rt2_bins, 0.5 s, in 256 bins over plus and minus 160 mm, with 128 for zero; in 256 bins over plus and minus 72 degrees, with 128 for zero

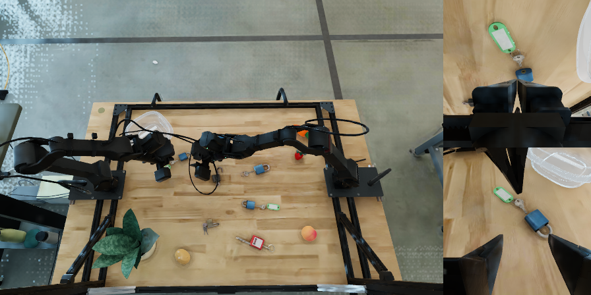R 90 122 59, 10 73 -67, 99 -14 0, 49. L 94 215 51, 20 -49 -85, 97 25 8, 0. Camera -312 10 1037, 42 0 -91, -1 -100 -1

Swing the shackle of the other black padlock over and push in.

0 92 86 126 110 132 52 86 115 105 140 108 128 94 255
